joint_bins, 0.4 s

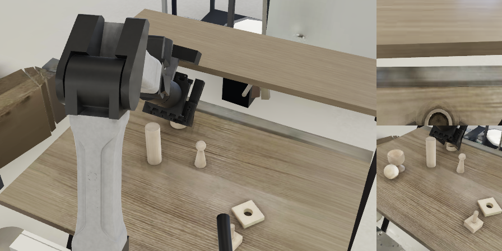R joints 18 112 64 3 13 12, 456 120 16, 73 1 -68, 1 -100 0, 64. Camera -266 -279 696, 68 35 -65, 46 -89 0

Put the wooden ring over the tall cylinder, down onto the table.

128 129 130 126 129 128 81
